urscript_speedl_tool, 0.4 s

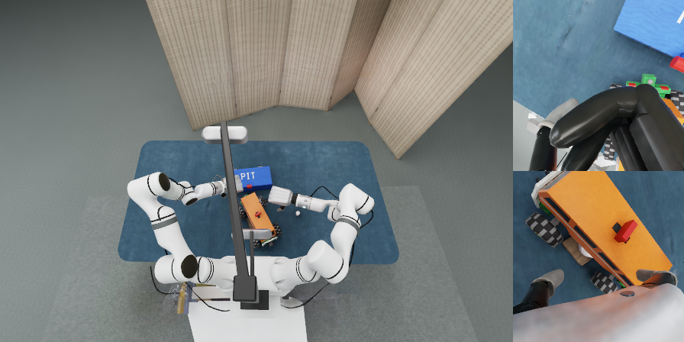R 55 1132 424, -43 89 -16, -88 -37 31, 89, tips -5 71 144, -12 149 153, -14 79 81, -30 80 71, -46 83 61. L -140 1106 476, -17 98 -11, 86 20 47, 50, tips 2 84 132, 20 130 150, 18 80 81, 34 81 71, 54 79 71. Camera 1288, -1 88 48, 100 1 0

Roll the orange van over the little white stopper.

speedl(in_tool([0.033, 0.038, 0.010, 0.11, -0.29, -0.39]), a=5) # right
rq_move(8) # right
set_thumb([0.000, 0.000, 0.000]) # right
set_index([0.000, 0.000, 0.000]) # right
set_middle([0.000, 0.000, 0.000]) # right
set_ring([0.000, 0.000, 0.000]) # right
set_little([0.000, 0.000, 0.000]) # right
speedl(in_tool([0.041, -0.019, 0.000, 0.00, 0.00, 0.00]), a=5) # left
rq_move(106) # left
set_thumb([0.000, 0.000, 0.000]) # left
set_index([0.000, 0.000, 0.000]) # left
set_middle([0.000, 0.000, 0.000]) # left
set_ring([0.000, 0.000, 0.000]) # left
set_little([0.000, 0.000, 0.000]) # left
